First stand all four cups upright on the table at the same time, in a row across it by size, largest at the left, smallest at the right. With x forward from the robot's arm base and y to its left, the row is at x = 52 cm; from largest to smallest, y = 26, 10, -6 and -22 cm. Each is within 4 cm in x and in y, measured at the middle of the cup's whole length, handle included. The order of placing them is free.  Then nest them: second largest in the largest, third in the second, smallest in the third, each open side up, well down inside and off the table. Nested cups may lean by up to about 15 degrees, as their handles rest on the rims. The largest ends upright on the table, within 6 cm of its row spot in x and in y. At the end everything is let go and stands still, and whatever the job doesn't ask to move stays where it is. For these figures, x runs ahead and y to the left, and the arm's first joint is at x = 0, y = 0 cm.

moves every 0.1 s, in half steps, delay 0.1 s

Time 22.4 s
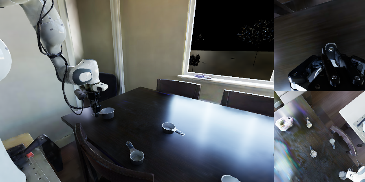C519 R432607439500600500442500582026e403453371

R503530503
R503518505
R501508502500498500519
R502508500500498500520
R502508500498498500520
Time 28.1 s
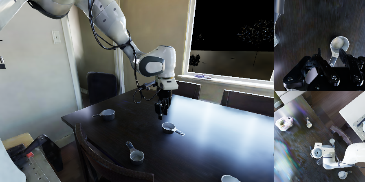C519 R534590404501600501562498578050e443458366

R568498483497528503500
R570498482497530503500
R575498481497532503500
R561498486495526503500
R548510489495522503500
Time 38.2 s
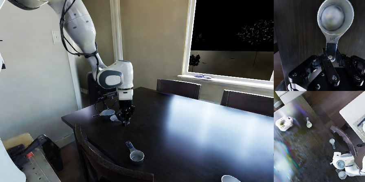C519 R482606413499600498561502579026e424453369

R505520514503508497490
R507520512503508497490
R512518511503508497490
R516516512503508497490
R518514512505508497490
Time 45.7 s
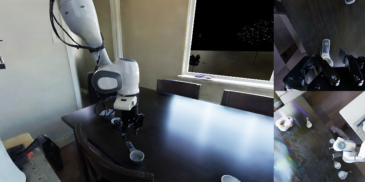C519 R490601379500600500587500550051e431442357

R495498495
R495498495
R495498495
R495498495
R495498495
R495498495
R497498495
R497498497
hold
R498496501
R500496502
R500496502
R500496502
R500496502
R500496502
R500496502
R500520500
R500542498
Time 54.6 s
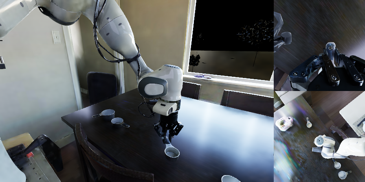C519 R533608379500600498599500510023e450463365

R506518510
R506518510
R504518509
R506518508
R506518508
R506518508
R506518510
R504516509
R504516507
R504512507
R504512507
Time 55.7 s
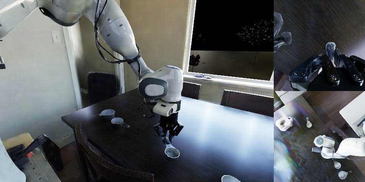C519 R533609379500600499599500510023e450463365

R504510507
R505510505
R503510505
R503510505
R503510505
R502510507
R502510507
R503510505
R503508505
R503508505
R503508505
R503508505
R503506503
R503504503
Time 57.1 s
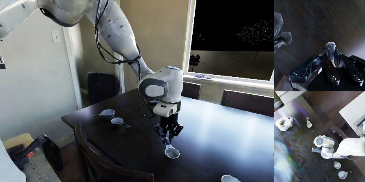C519 R533610380499600499600501510023e451464365

R504502501
hold
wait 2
R500512502
R500526502
R502534500
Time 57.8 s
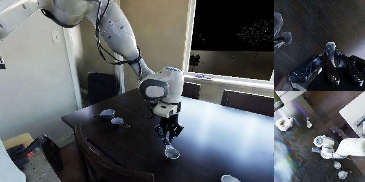C519 R534611380499600500600501509023e451465365

R505538497
R507528498
R507518498
R505514495500498498522
R505514495499498498522
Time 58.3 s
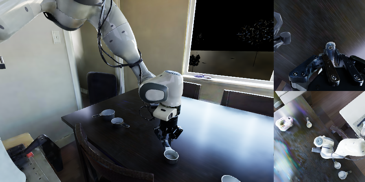C519 R533614381499600500600501508023e452467366

R503514495499498498522
R503510497499498498516
R504504499500498498508
R504498501
R504494501
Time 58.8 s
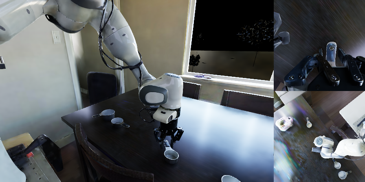C519 R533617380499600499600501508045e453469366

R504494501
R502494500
R502494500
R502494500
R502494500
R502470500
R500446500
R500404498500498498505
R498366493500498500505
R502374467497494503500
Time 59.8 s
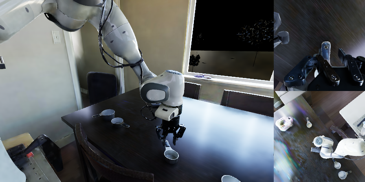C519 R537611381502600501600498509048e453467365

R505396444497492505500
R512426425497492505500
R519456412496490507500
R526474410496488507500
R532482411496486507500
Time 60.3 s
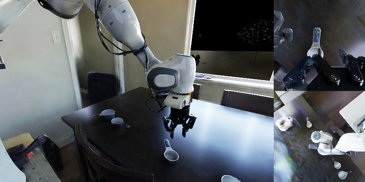C519 R544597372503600501599497513050e452458359

R519484439497490505500
R523486446499488506500
R530488445499488506500
R538490437499486506500
R529492449497488505500
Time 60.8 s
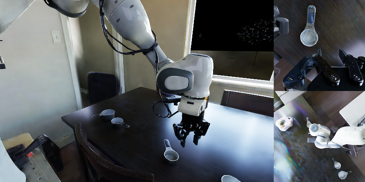C519 R552596359502600501598497519050e458458354

R534496444497488505500
R536500443497486505500
R545502435495486505500
R533502450495490505500
R536502447497488505500
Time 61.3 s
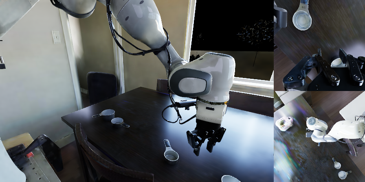C519 R560595348503600502597497525050e464460349

R540502444497486505500
R547500433497486505500
R535500449494490507500
R536500445494488507500
R540502444495486505500
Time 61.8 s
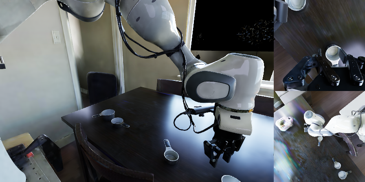C519 R569595337502600502595497530050e470463343

R549502436497486505500
R535502451497488505500
R538502445496488507500
R540502444494488507500
R543502442495486505500
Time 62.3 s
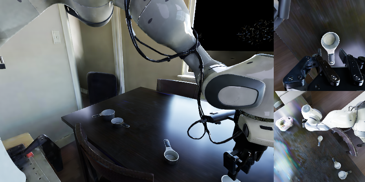C519 R577595326502600502593497536050e475467338

R534502453495488505500
R528506460495490505500
R524508467494490507500
R521510472494492507500
R519510474494492507500
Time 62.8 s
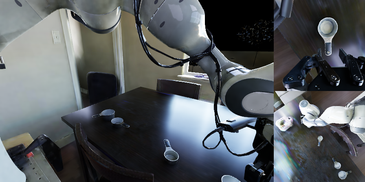C519 R584595317502600502592497540050e480472332

R513508481495494505500
R505510487495494505500
R499514494495496505500
R494516499494496507500
R494518499495496505500
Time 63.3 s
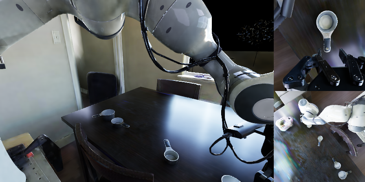C519 R587597314502600502591497542050e482475330

R494520499495496505500
R497514497495496505500
R499508496495496503500
R499502496495498503500
R499500496495498503500
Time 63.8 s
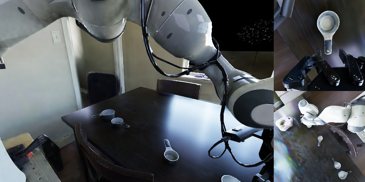C519 R586600315501600502591498542050e482477330

R499498498495498503500
R497498497495498503500
R497500497495498503500
R497500497495498503500
R497500497495498503500
R497500497495498503500
R497500497495498503500
R497500497495498503500
R497500497
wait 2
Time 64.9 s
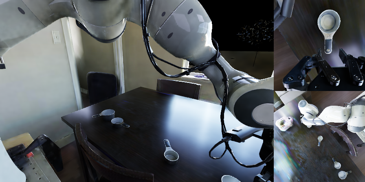C519 R586600314501600500590499544050e483478330

hold
R503512497500496502500
R510528494500490502500
R512542495500490502500
R510552494500492502500
R507558496
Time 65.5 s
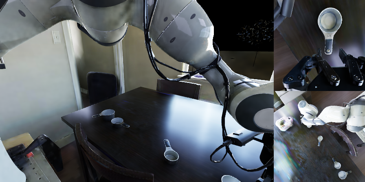C519 R587604314500600500589500546050e484480329

R506558499
R508550500
R510542500
R512526501
R512514501
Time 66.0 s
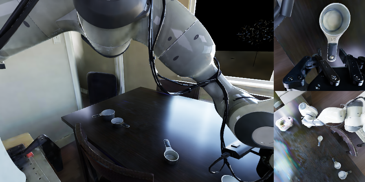C519 R586613313498600500588502547050e486487328

R510502500501498496460
R510496500501498496460
R508492502501498496460
R506492501501498496461
R504490501500498498470
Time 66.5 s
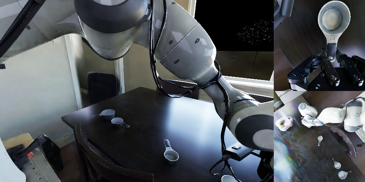C519 R587614313499600500588501547026e486489327

R504488501500498498476
R504478501500498498476
R502468500500498498476
R500462500
R496456499
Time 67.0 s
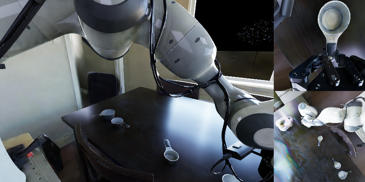C519 R588613313500600500588501547023e486488327

R494462499
R488470497
R484478496
R481484495
R481484495
